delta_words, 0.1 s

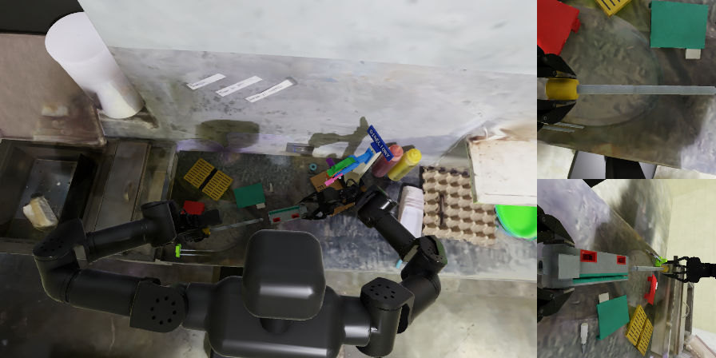R 152 1198 306, -84 50 -18, -21 0 98, 48. L -226 1199 222, 26 97 4, 21 -2 -98, 24. Camera 1284, 1 94 34, 100 -1 0

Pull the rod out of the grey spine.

R right 0 tipaway 0 close 45 L right 4 down 20 away 2 tipaway 1 cw 8 tipleft 2 close 24
